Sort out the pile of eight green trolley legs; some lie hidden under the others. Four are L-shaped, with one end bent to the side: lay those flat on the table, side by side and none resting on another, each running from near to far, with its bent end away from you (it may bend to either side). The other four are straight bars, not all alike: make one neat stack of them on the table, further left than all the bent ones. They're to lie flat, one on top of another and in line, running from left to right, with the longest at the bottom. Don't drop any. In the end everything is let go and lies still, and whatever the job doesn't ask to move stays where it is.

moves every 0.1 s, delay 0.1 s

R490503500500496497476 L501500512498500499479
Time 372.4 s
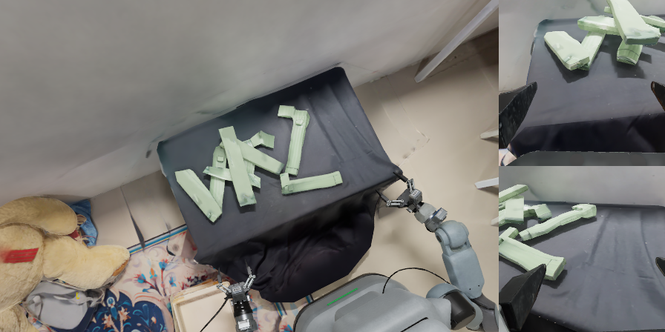C578 R631835306434529569572501569101e717842176 L482837228475529592597501526102e549846090

R479507499500492494476 L502499523496500499479
R472509499500488493483e532475539 L504495532495500499485e442483503
R469510499500486492500e536467547 L505495535494500499500e423459495
R470514499500486490500 L508501534491501499500
R470511499500486490500 L507501534492501499500
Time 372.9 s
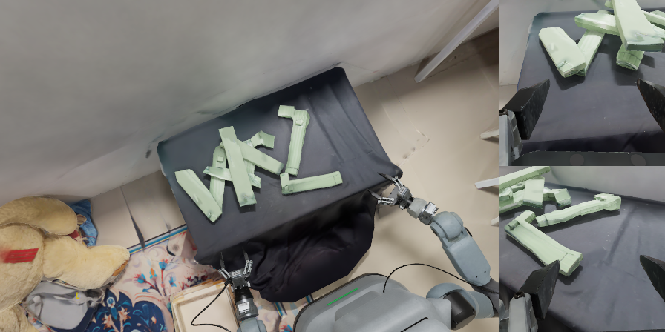C578 R617839305425538555556492582078e728831195 L483836243475540588596500527081e523836094

R470511500501485490500e521460559 L503499534493500499500
R470510500501485490500e519450564 L502499534492500499500e438458533
R471513500500485489500 L501499534492500499500e442455539
R470511500500485490500 L500498534492500499500
R471511501500485490500 L500498534492500499500
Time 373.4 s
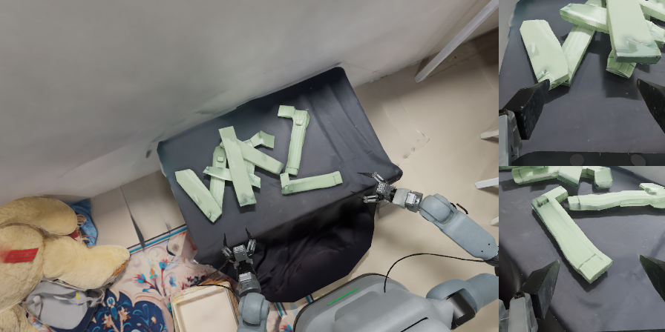C578 R601844304421551534530484594078e732815225 L486837260477553582596500527081e493817111

R472512501501485489500e484470555 L500495536493499499500e466469551
R473511503501486490500e474508544 L499495535493499500500e471466551
R470510502501486490500 L498495535492499500500
R473504502500489494500 L498494536492499499500
R479501502500492496500 L499495536493499499500
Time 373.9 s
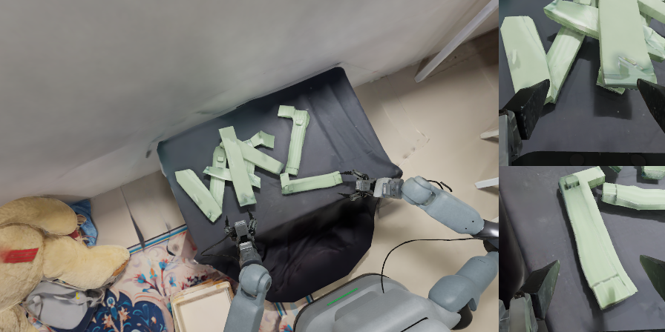C578 R588850304425564516504480598078e723812246 L487836275478564574596500528081e481804134

R484504503500493495500e481501522 L497495535493499500500
R484504501500493496500e483497521 L498496535492499499500e494461547
R487504502501494496500 L496495535493499499500
R487504500500495497500 L494494535493498500500
R492502500500497498500 L495498520496498500500
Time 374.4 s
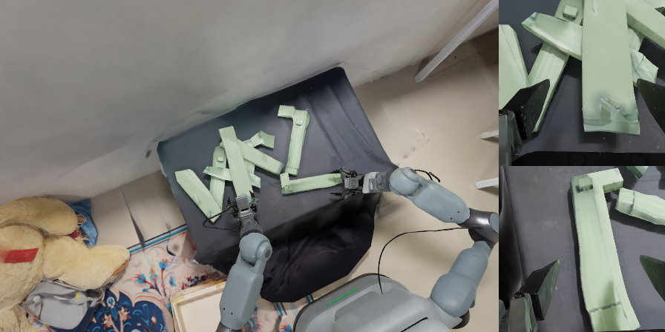C578 R579852304429570506489480597078e713814257 L490835295481575563596501528081e477787159

R494502501500498498500 L494496518497499500500
R494502501500498498500e494491510 L498500519495499499500e506472525
R493502500500497499500e495490510 L498495521496499500500
R498502502 L495496513
R499501501 L496499510498499500500
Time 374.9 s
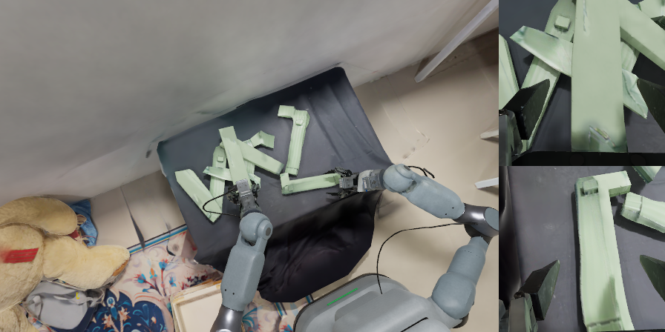C578 R576853304430571504485480597078e709812261 L489834303480579559596502529081e480775172

R498501499500499499500 L499500510e506479513
R497501499 L499497511498500500500e507478512
R498500500e499490505 L496497508
R498500500e500488505 L497498508
R500501502500499499500 L499499507499499500500e507483509
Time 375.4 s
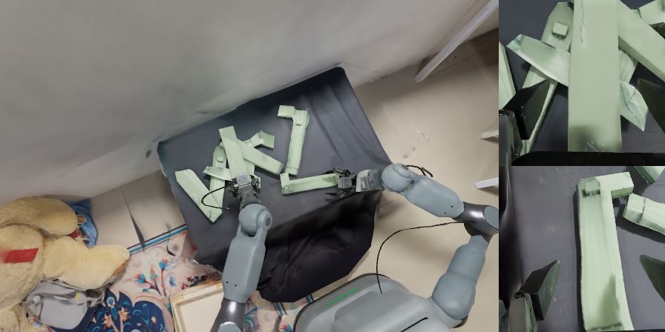C578 R575853304430572503484480597078e709811262 L489834308481580556596502529081e482769178

L500499507498499500500e509477511
R499501501 L497497506
L496498504
Re500495502 L498499502e502495502
Re500495502
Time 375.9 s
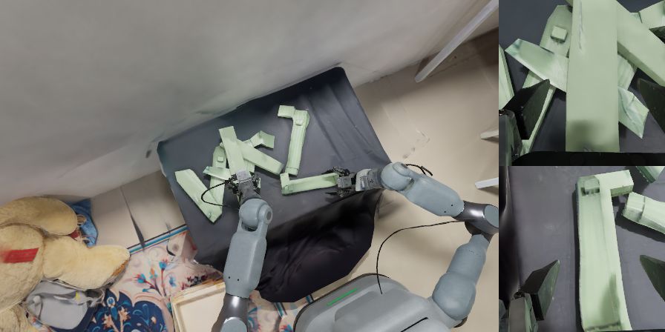C578 R575854304431572502483481597078e708810263 L489834310481581555595503530081e484764181

hold
hold
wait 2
R493508502 L498508507
R486515504501501499500 L497517514
R480521501 L495527516
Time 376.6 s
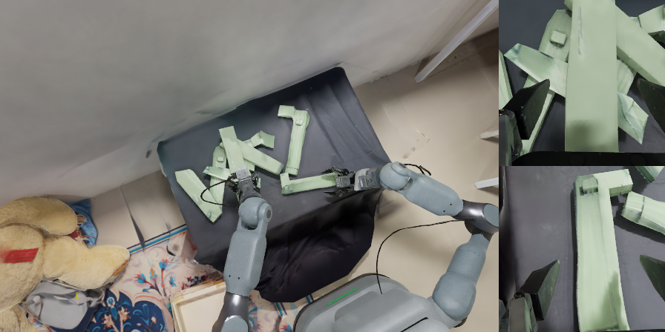C578 R572856305431573503483480597078e706810264 L489836313481581555595503530081e486763183

R478523500 L493530516e509500519
R481522500 L492526514e510496517
R484519499e488502507 L490520510
R489514499e492497506 L492513508
R492510500 L496513505
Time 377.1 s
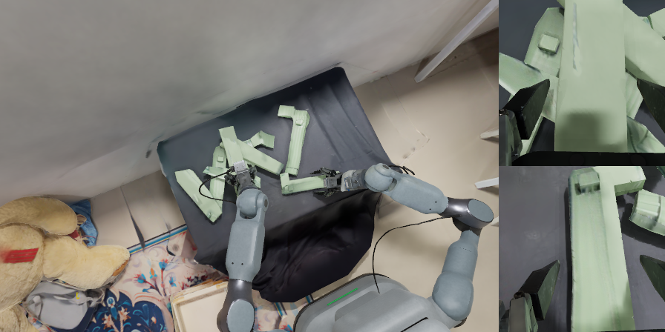C578 R564866305432573503483480597078e700814267 L486847320480581555595503530081e489764191

R495504500500500500460 L498508503500500499460e505494505
R497501500500500500460 L498504500500500499460e504492503
R499500500500500500460 L496500499500500501460
R499500499500500500460 L499500500500500501460
R499500499500499500460 L500500500500500500460
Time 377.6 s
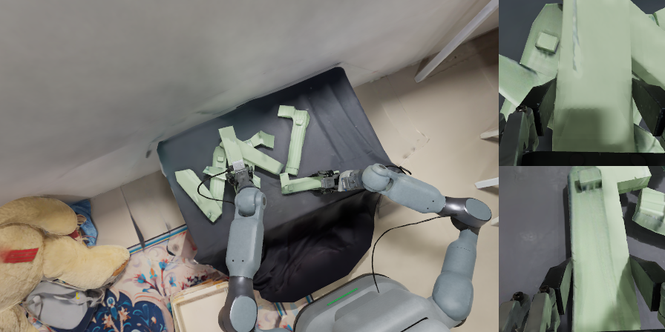C578 R563867306432573503484480597054e699814268 L486849321481581555595502530065e490763192

R499500499500499500460 L500500500500500500460
R501494497 L500494499
R504489496 L500489499
R509480496 L500481497
R513474498 L501477494e503479493
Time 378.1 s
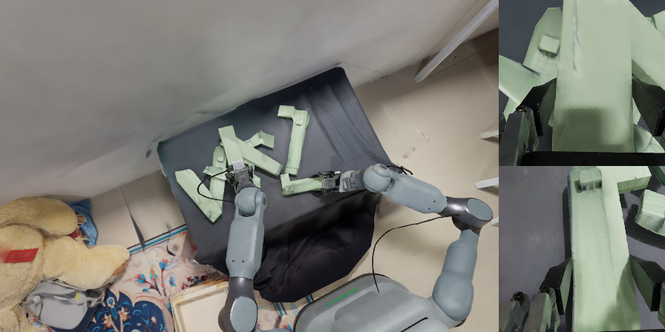C578 R564865304432573503483481597054e700812268 L486846321481581555595502530065e490762192

R513473500e514479499 L501477492e503476491
R512476501e513478499 L500480490
R508487502 L501490493
R503496500 L500497497
L501501498
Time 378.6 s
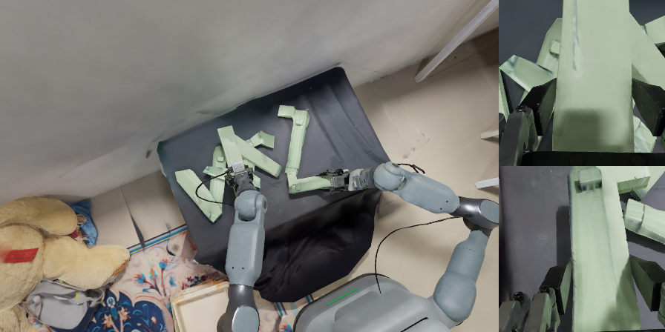C578 R569855305432573503483480597054e705805267 L486837318481581555595502530065e491755188

L501501499
hold
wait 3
R506500509499505501490 L500502488499506500490
R513501518498510501490 L500504477499511500490
R519503526497514501490 L498504470499513500490
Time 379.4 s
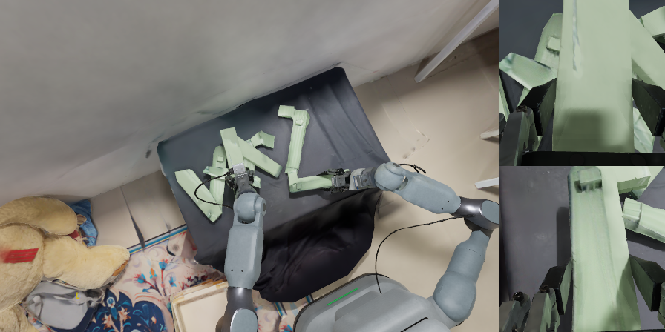C578 R572855308431572506490481598054e707805266 L486838313485581556597503522065e489754183

R519502528497515501490 L503505468499516500490e492488468
R521503530497516501490e511493493 L503504467499517500490e495486469
R521502529496516502490e511492494 L499504466499517501490
R522504530496516501490 L500505467499517500490
R521504529496517501490 L501505467499518499490
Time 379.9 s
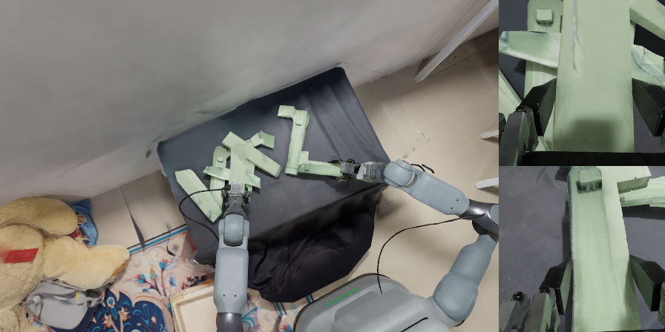C578 R582856322433571521518489598054e712803262 L486841296503583556599503490065e484751167

R521503529496517501490 L501504468499518500490e501487479
R523503530497517501490 L499504469499517500490e504484483
R522503530497517501490 L498504468499518501490
R522504529496517501490 L497504468499517500490
R522503529496517501490 L497503469499516500490
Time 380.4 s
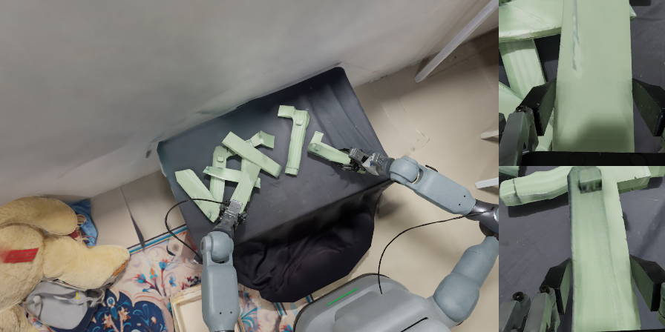C578 R591857335438571534545496589054e714799261 L488843281520583551592502460065e484749158

R523503530497518501490 L497503470499517501490
R522503530497517501490 L497507470499517500490
R521504529496516501490 L496511472500517500490
R520505529496516501490 L496519475500517500490
R519505529497516502490 L497526478499517500490
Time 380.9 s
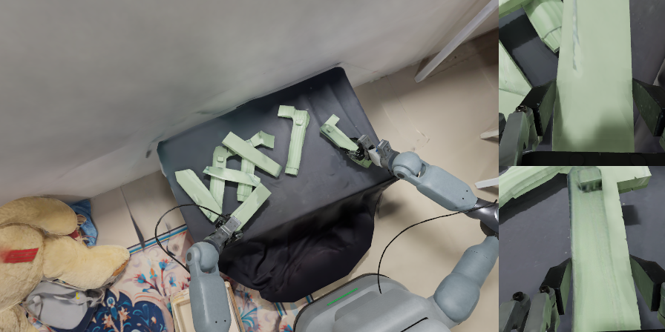C578 R602858350449572547570504571054e714798262 L488847265535584541573502432065e483750153

R519505529497516502490e495495506 L497531483498516500490
R519507526497515501490e494493507 L497531489498515501490
R512504518499509500490 L497520495499509501490e496514511
R508508513499506500490 L498516499499506500490e496515509
R508510513498507501490 L499516501500507499490
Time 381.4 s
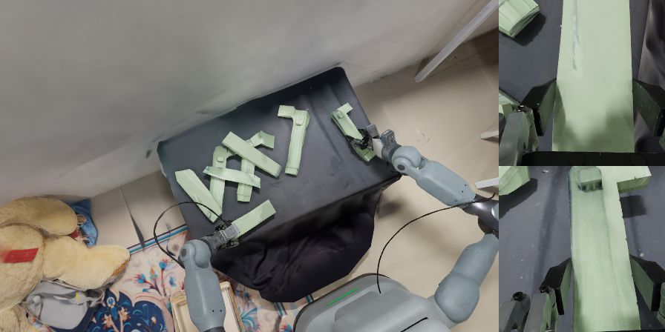C578 R610861362459573554585509552054e712797264 L488860259544585529553501415065e481756160

R510512512498507501490 L499519499500507500490
R508510510499505500490e496494504 L498515499500506501490
R504509506e497491504 L499511500499503500490
R501507503 L499509501
R500508500 L499508500
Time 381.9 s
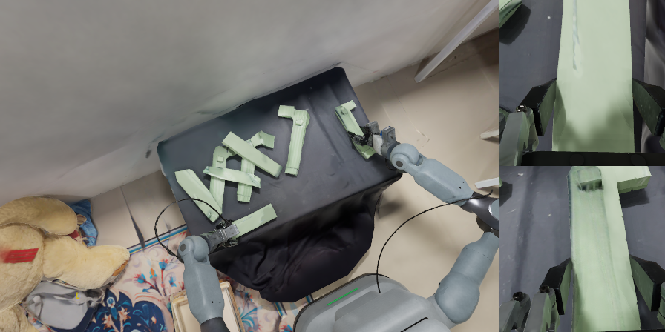C578 R614865366463574556589510545054e710796265 L488866258547585525546500411065e481760164

R499507500 L499508501
R500509500 L500508501
R499509500e498495503 L500508501
R499507500e498493503 L500505501
L499502501
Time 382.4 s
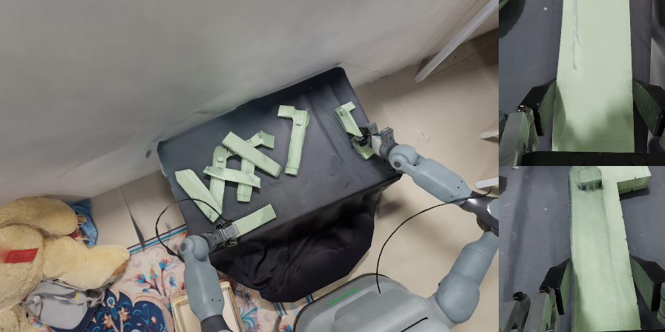C578 R614869366463574556589510545054e710795266 L488870258547585525546500411065e481762165

L499501500
hold
hold
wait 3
R500499500500500500517 L500501500500500501517
R500499500500500500517 L500500500500500501517
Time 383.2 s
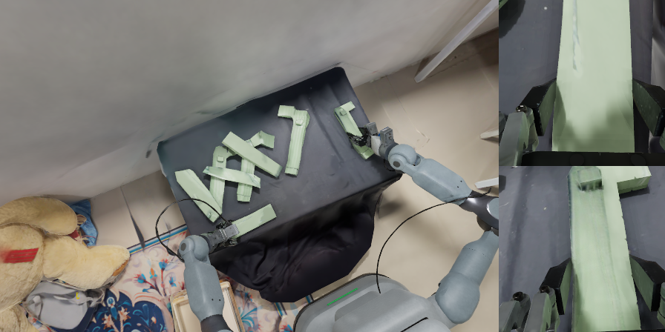C578 R613869366463574556589510545054e709794266 L488870258547585525546500411066e481762165

R500491500500500500515 L500491500500500500515
R501483499500500500505 L501481500500500499505
R489474496500498502500 L497475504501492499500
R477472491500496504500e499489502 L495473507501484498500
R469479488501494505514e496491504 L493478508500482498500
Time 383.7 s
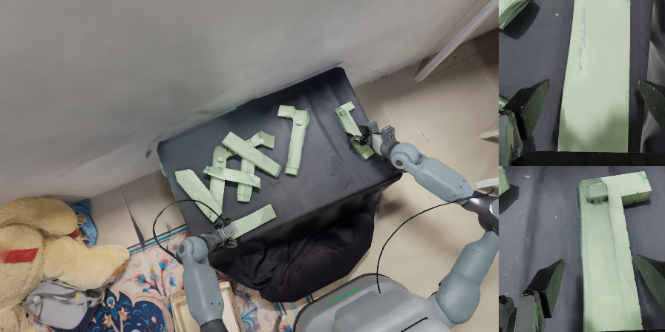C578 R609860365459573555587513547070e709793267 L486862259544584530557500418081e480760161

R467489487501494504514 L491485509500482498500
R468496485501495503510 L489489510500482498517e497505483
R467495485501494504500 L488491510500482498517e496508484
R467496485500494504500 L490491512500482497512
R468497486500495504500 L490493511500482497500
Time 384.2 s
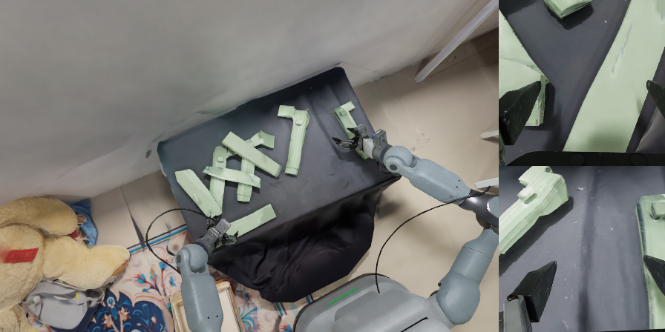C578 R592855358449569551581518556084e706792269 L479857265535583543581496442098e479760153

R467497486500494505500 L488493511500482498500
R467498486500494505500 L488494511500482498500
R468499487501494504500 L489494511500482498500
R468499487501494504500 L489494511500482497500
R469499487500495505500 L490495511500483497500
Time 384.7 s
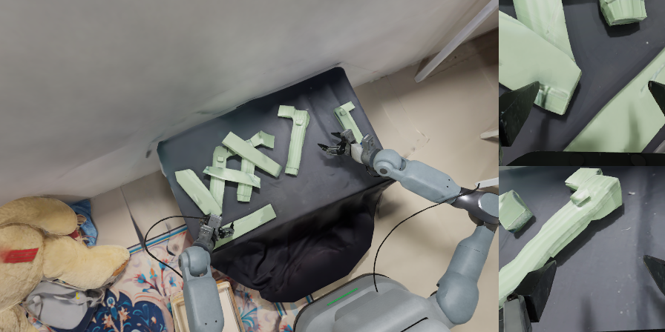C578 R575853351438563546572524565084e701794272 L471854271521582553596492474098e479761149

R469499487500495505500 L489497510500482498500
R469499487501494504500 L489498510499482498500
R468499487501494504500 L490497510499483497500
R469500487500494505500 L490497511500483498500
R469500487500494505500 L489498511500482498500e503489510
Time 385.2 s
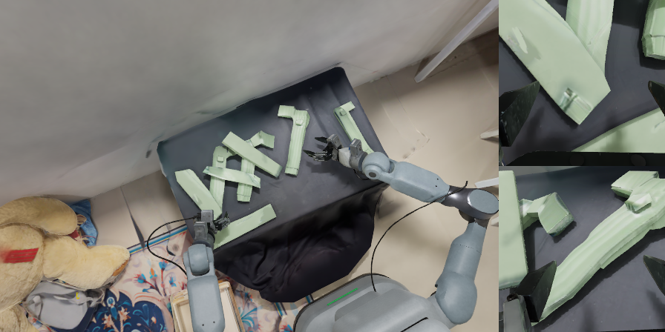C578 R558852344427556539562530572084e694796276 L462853277505582557599488509098e479762150

R470500489500495504500 L491499511499483498500e504485515
R469499488500495504500 L486497510499483499500
R469499488501495504500 L486497511499482498500
R469499488501495504500 L485498511499481498500
R469500487500495504500 L486497512500483499500
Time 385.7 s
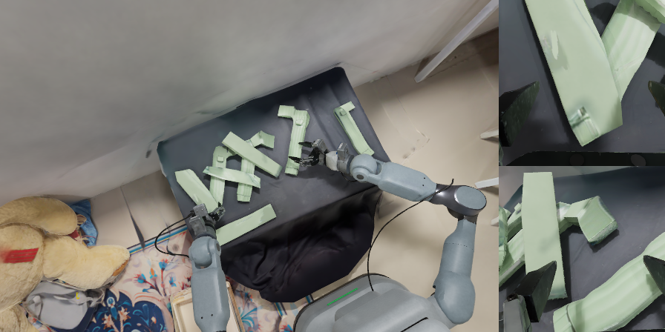C578 R541850338420550532552533578084e685800278 L456852282489583555589484542098e480759157

R469500488500495504500 L486498511500484499500e505491520
R483501494500497502500 L492499507500491499500e505489515
R486501495500498502500e491511500 L492498504499494500500
R483501495500498502500e489512500 L490497504500492499500
R480501490500497503500 L493497507500493500500
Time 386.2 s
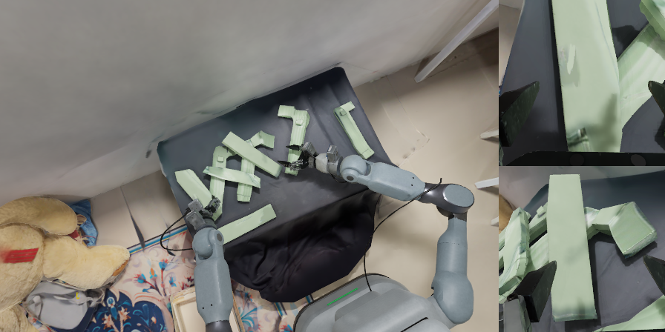C578 R529850333415545527545536582084e678803280 L450852286480583552579482559098e482756163

R489501496 L496499504500496500500
R493502498500499501500 L498499503500498500500
R491501497 L497499501500497500500
R491501496500499501500 L499499502
R493501497 L500499502500498500500
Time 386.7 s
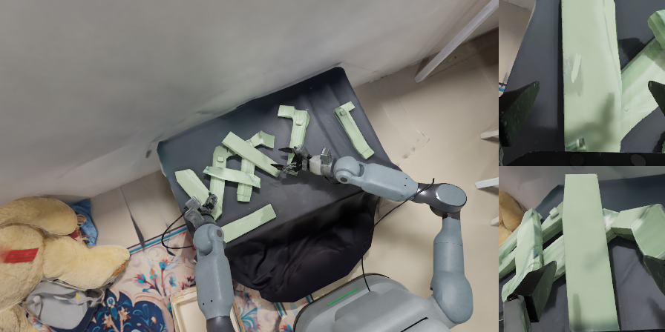C578 R524849331413543525542536583084e674805280 L449852287477583550575482563098e482756166

R494502498500499500500 L499499502
R494501497500498501500 L499499502500499499500
R494501498 L499499502500498499500
R495502499
R497503498 Le498505499
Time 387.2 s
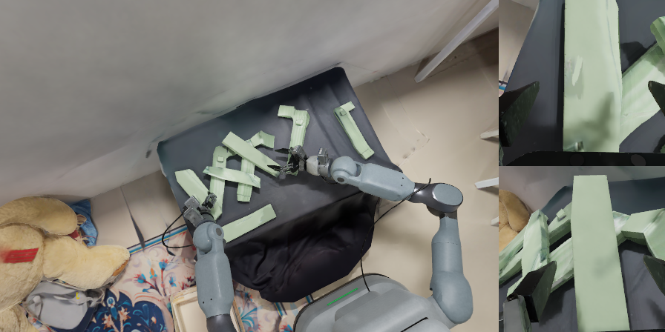C578 R520848330412541523540537584084e672806281 L448851288476584549573482566098e482756167

R500502500 Le498506498
R501503501
R501503500
R501502500
R501502499
R501502499
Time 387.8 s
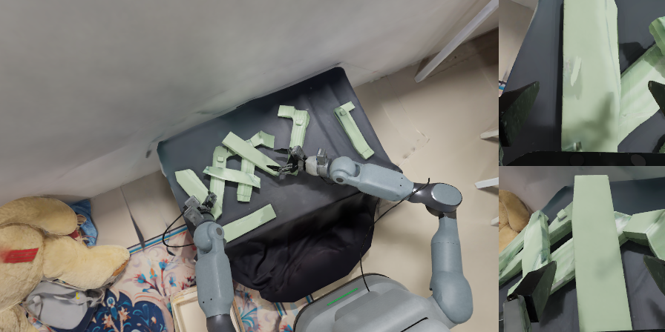C578 R520849330412541524540537584084e671806281 L448851288476584549573482566098e482757167

R501502499
hold
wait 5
R490505503 L497510505
R481510505499500500500 L495519511
R474512505 L492526514
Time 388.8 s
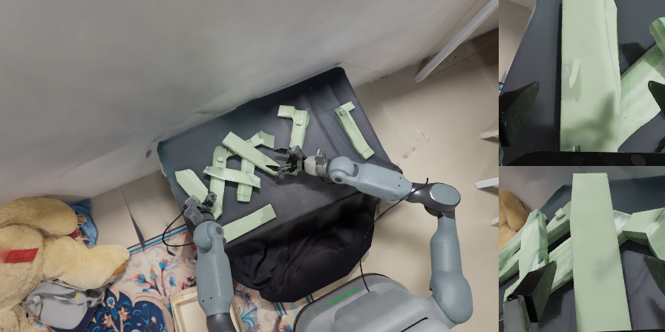C578 R518850330412542523540537584084e669806281 L448854289477584550573482565098e482759168

R474513509 L491526516
R477511509 L491523514e500521518
R481510508 L491518512e500521514
R486507506 L494513509
R489505504 L496509507
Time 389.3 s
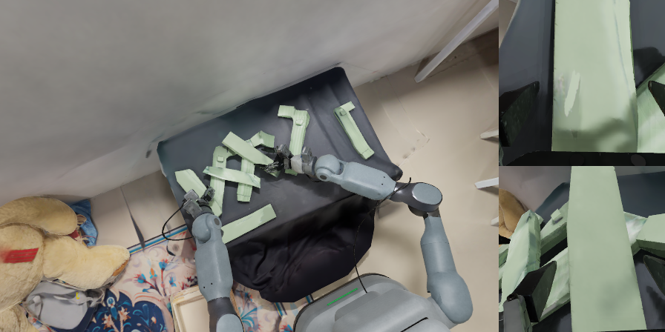C578 R506856333412542523540538584084e656809281 L444866296477584549573482566098e483767177

R494502502499500500460 L497503505500499500460
R498500501499500500460 L498500503500499500460
R499499501500500501460e499504499 L499498502500500500460
R498498500500500501460e499505499 L500499501500500500460
R498498500500500501460 L500499501500500500460
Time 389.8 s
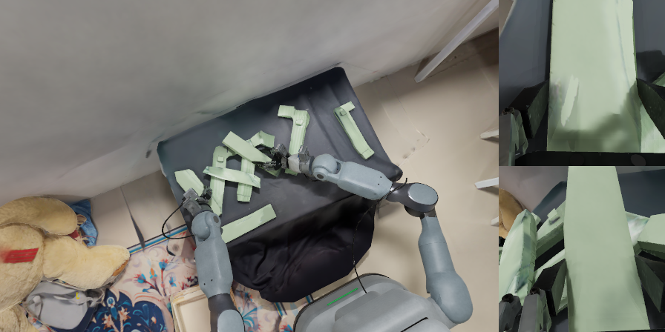C578 R505857334412542523540538584064e653810281 L444867297476584549573482566076e483768179

R498498499500499500460 L500499501500500500460
R499491499 L500492501
R499485500 L499486501
R501475498 L498474501
R505470496 L498468499
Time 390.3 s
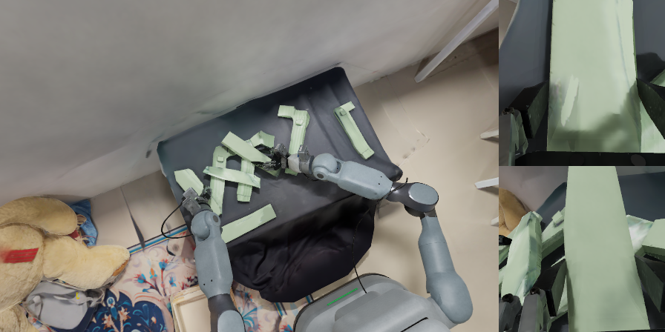C578 R505853333412543522540538584064e654809281 L443863296476584548573483566076e483766178

R506470492 L498467499e497494487
R506473489 L498471498e497497488
R503484492 L500484499
R500492497e503504499 L501494501
Re501505499
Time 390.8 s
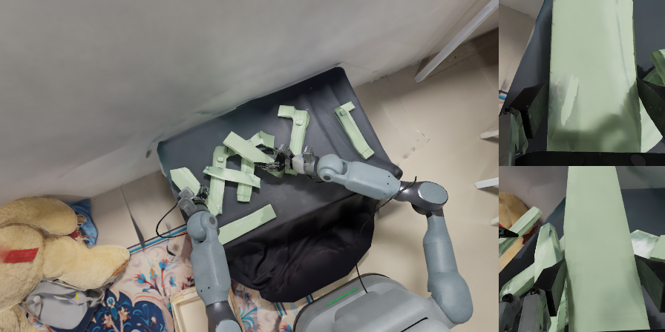C578 R507843330412542522539538584064e659806282 L442852296476584549573482566076e482764175

hold
hold
hold
R500499487502495499490 L501497500501508501490
R501500474504490497490 L501495500501515503490
R502499467506486496490 L497494498501516504490
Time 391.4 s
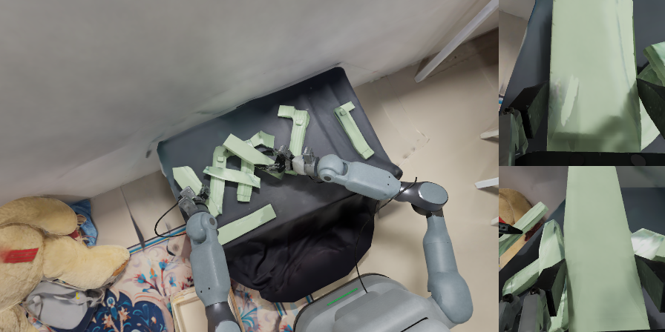C578 R507843326412543519536536586064e659806282 L443852296479583551579483559076e482764174

R503498466507485496490 L498493499502516504490
R503498466507484496490 L496493499502515503490
R502499465507483495490 L496494498501516503490e503489502
R501499466507483495490 L495494499501516504490e505486505
R500499466507483495490 L493493499501516505490
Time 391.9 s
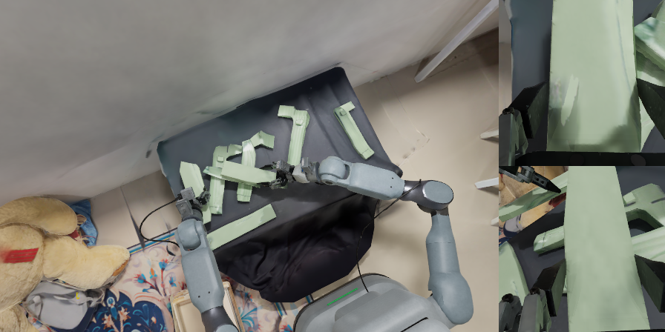C578 R507843308413549498511523597064e660799283 L445849296492581558594487531076e482762172

R498500464507483494490e488475504 L494493499502516504490
R497500465508483495490e484473503 L495493499502515504490
R495501467508483495490 L495494499501515504490e505495512
R494504468508483495490 L496495500501516504490e506497515
R491503469507483495490 L492494499501516505490
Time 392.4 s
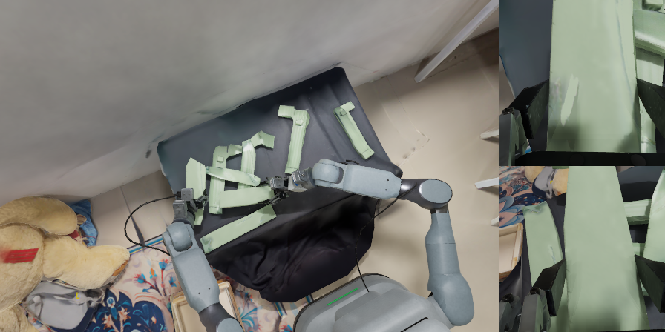C578 R506844288422558478480510597064e653789285 L445847296506579561600492500076e484760176

R489504470507484495490 L492494499501516505490
R485505473507485496490 L494495500501516505490
R483506473507486496490 L494494501502516504490
R481508476504492497490 L493497500501508503490
R480508477 L491500499
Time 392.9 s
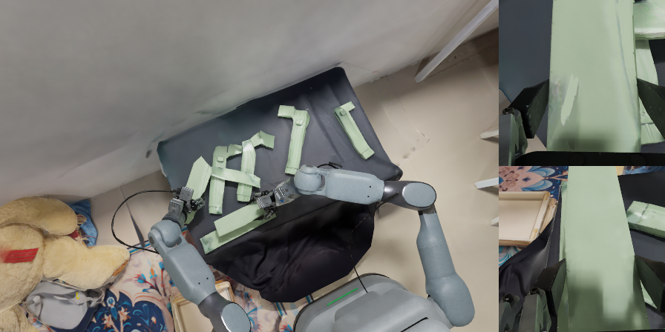C578 R497847269435567464454502589064e636783283 L444844297519579559595500470076e486763183

R482515478 L497500499
R484518477 L498499499
R490512485 L498499500
R494513492
R495517496e494504498
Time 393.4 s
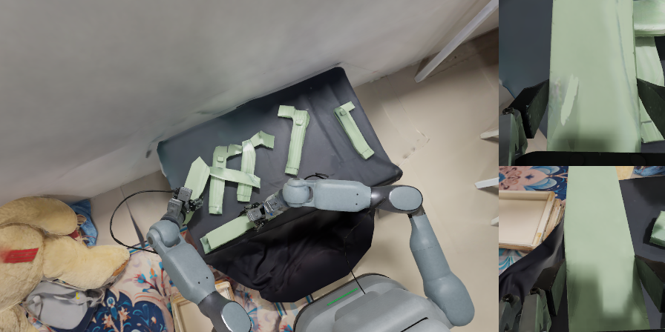C578 R491853261435567464453502589064e629786281 L443844297518579559595500470076e486763184

R496519494e493505497
R497516496
R498512499
R500511501
R500510502
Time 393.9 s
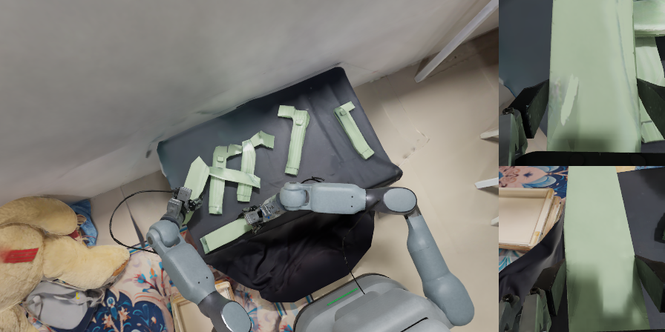C578 R489860259435567464454502589064e626789280 L443843297518579559596500470076e486763184

R500509502
R500509501
R500509502
R501508501
R501504501
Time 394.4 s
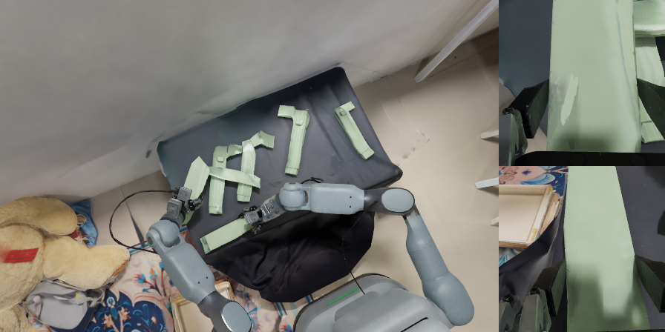C578 R489864259435567464454502589064e626790279 L443843297518579559596501470076e486763184

R500502501
hold
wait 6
R500500501500500500517
R500500501500500500517
R501491500500500500515
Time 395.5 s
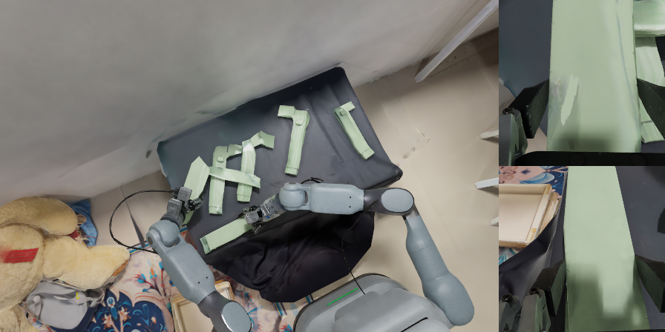C578 R489864259435567465454502589075e627790280 L443844297518579559596500470076e486763184

R501483499500500500505
R507474509500505500500
R514472518500509500500
R512479514501507501500
R513486513501506501500
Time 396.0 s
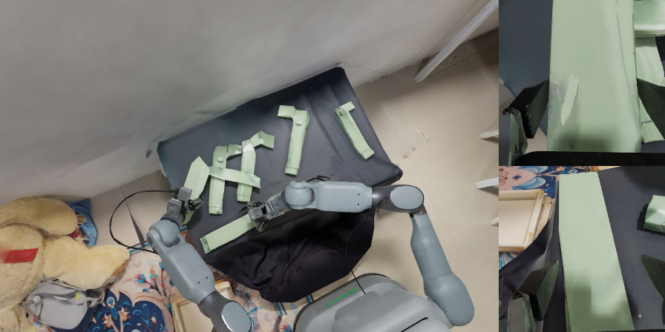C578 R493855265432568472462501593079e634787282 L443844297518579559596500470076e486763184

R519489518500509500500
R523489527500512500500 L509502492500504500490
R522489523500511501500e529488505 L518503485500508500490
R522491521500511501500e527485504 L524503481500510499490
R524493524501511500500 L527503481500511499490
